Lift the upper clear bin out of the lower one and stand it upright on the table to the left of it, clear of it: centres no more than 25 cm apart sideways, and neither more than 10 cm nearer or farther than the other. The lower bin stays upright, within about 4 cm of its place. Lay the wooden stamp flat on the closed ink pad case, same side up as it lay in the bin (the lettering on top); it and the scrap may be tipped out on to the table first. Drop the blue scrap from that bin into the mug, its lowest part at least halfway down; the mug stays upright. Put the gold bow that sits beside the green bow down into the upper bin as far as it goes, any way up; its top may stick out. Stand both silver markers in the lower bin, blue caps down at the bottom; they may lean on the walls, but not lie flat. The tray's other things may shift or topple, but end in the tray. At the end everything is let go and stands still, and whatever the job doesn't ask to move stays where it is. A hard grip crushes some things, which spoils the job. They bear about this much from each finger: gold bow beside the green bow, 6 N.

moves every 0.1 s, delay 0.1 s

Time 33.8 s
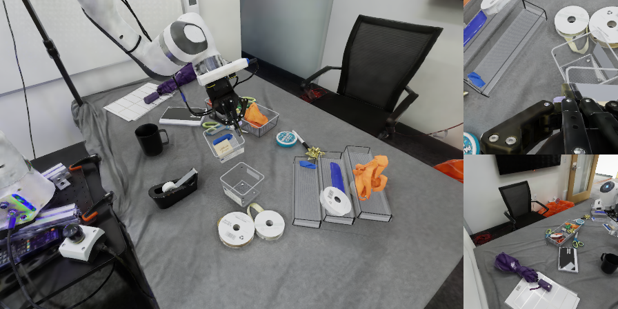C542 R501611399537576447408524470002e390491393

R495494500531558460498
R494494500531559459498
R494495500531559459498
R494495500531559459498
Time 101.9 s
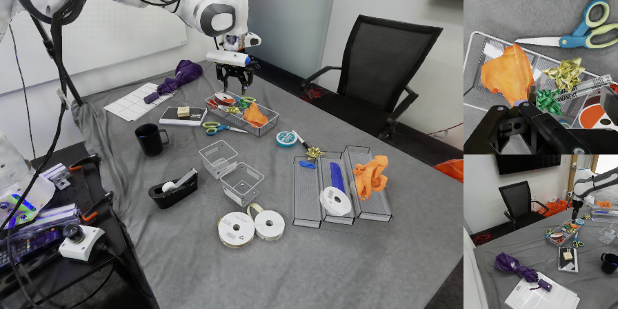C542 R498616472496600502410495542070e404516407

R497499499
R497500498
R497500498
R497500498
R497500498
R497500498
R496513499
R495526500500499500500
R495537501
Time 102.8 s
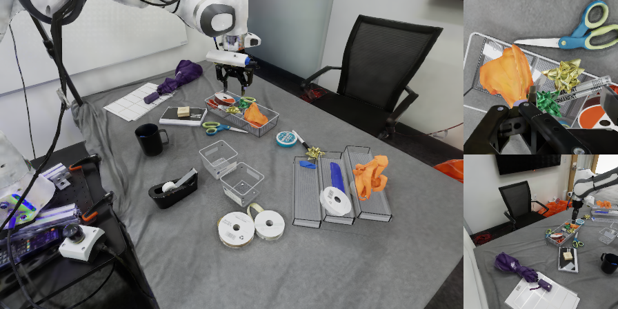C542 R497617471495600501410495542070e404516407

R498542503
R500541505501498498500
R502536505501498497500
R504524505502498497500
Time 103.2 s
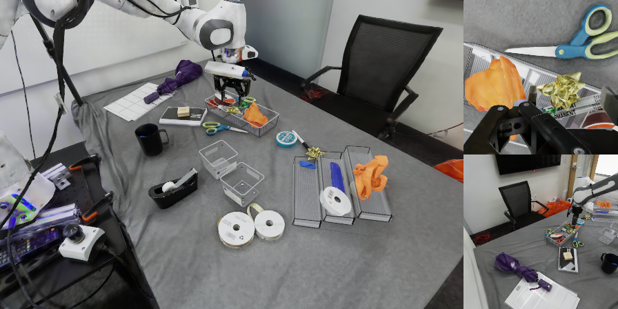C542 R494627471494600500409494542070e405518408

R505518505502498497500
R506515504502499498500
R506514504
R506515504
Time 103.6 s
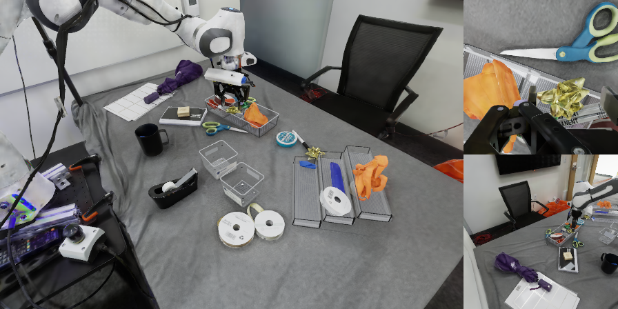C542 R494632471494600500409495542070e406520409

R507516504501499498500
R507516504501499498500
R507516505502499497500
R508514506502499497500
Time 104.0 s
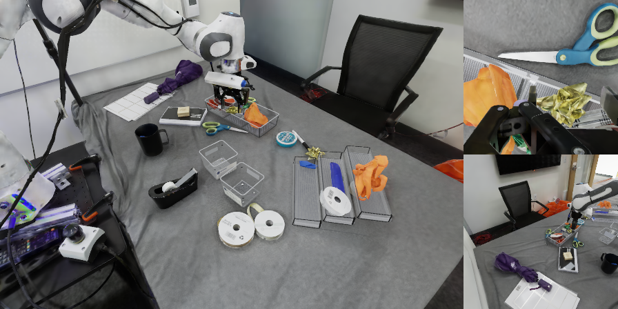C542 R494635471494600500409494542070e406521409

R507511505502499497500
R507508505
R507505504
R507505504
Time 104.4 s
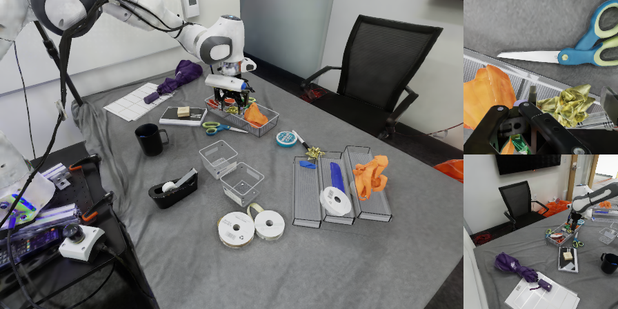C542 R494637471495600500409495542070e407522409

R506505504
R505505503
R504504502
R503502502
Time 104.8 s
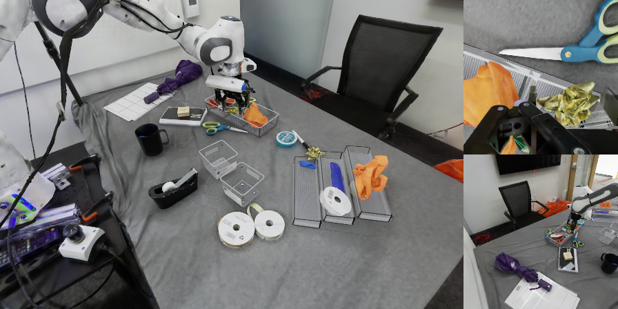C542 R495638472496600501409496542070e407523410

R502500501
R502499501
R502499501
R501499501
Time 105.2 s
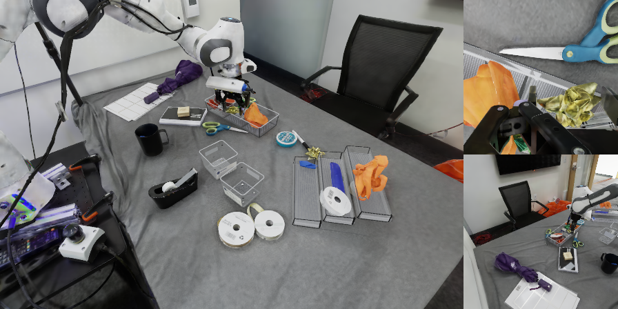C542 R495639472497600502409496541070e407523410

hold
hold
hold
hold
R500500500500500501483
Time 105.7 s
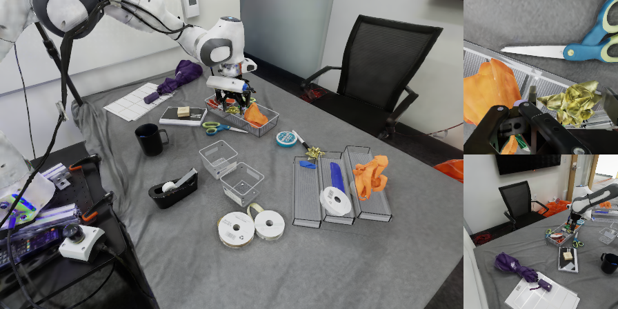C542 R496638472497600502409497541070e407523410

R499500500500500501483
R499500500500500501487
hold
hold
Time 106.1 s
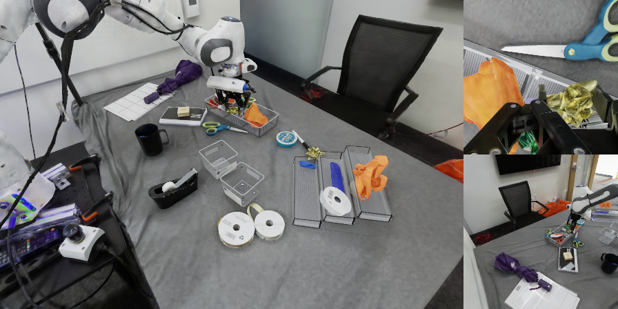C542 R496639472497600502409497541053e407523410

hold
hold
hold
hold
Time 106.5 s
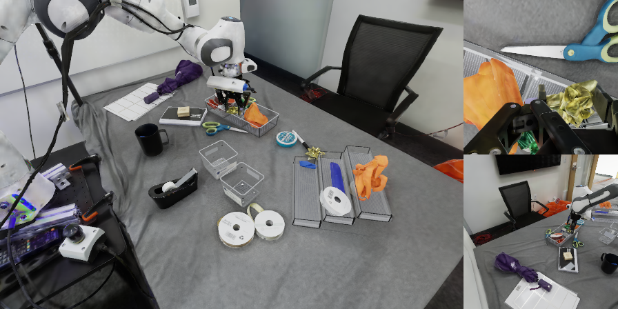C542 R496639472497600501409496540053e407524410

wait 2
R500489500
R500479500
R499461500
R498446499
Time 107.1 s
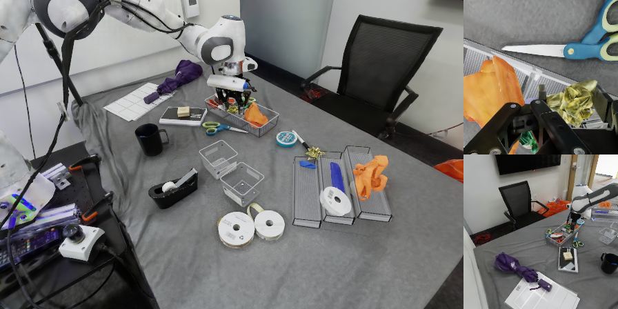C542 R496637472497600501409496540053e407523410

R496435499
R495430498
R494449497
R493470497
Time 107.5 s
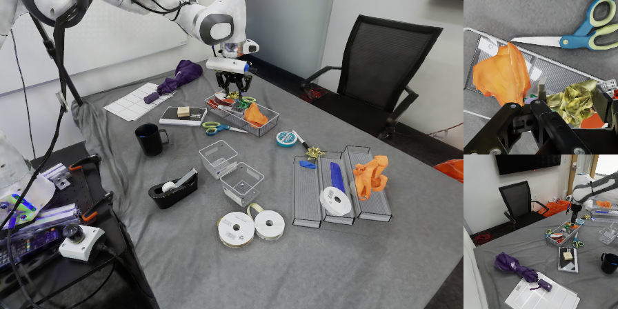C542 R497620473497600501409497540053e404517408

R493489497
R493500497
R494502497
R496500498
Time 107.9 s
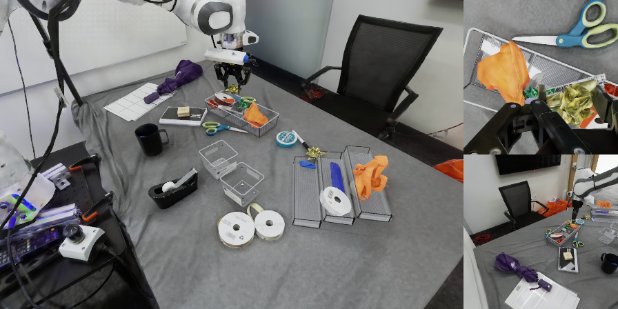C542 R496615472496600501409496540053e403514407

R498497499
R499495500
R500496500
R501498500
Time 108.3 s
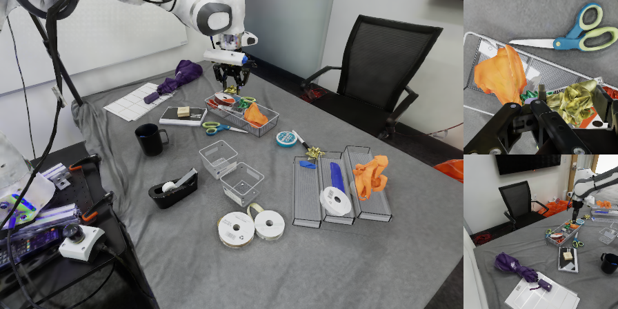C542 R495615472495600501409495541053e403513407

hold
R501502501
R502502501
hold
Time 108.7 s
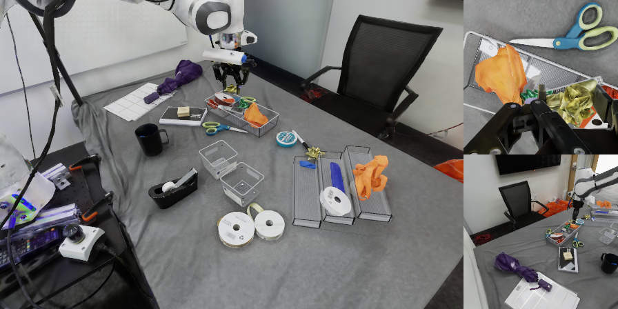C542 R495614472496600502409496541053e402512407

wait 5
R499500486500498500500
R496499471500497500500
R495499471
R491496462500497500500
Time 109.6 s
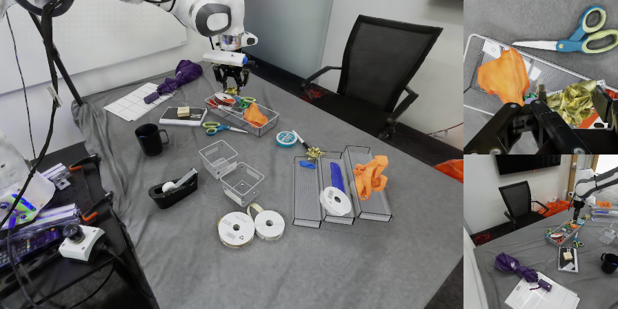C542 R496615469497600502408496539053e402511406

R487494458500496500500
R484493452500495500500
R484493461500496501500
R483493459500495501500
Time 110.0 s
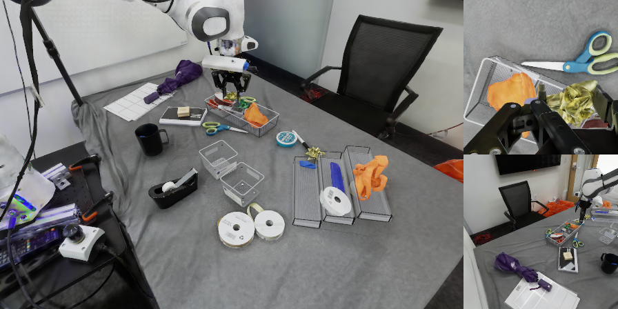C542 R495615458497600501407496537053e400505401

R483493458500495501500
R482493454500494500500
R484494463500496500500
R484493461500496500500
